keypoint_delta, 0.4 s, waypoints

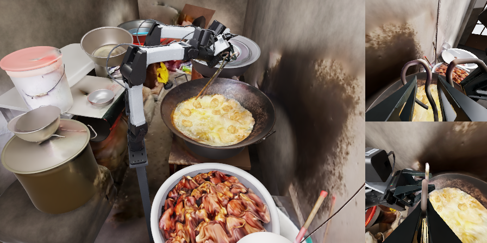R 185 496 1101, 71 40 59, 39 47 -79, 6. L 244 510 1129, 54 22 -81, -83 -4 -56, 40. Camera 948, 0 63 78, 100 0 0

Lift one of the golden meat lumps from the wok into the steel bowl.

R484509501515481493511475502 L515492497453487479501503491
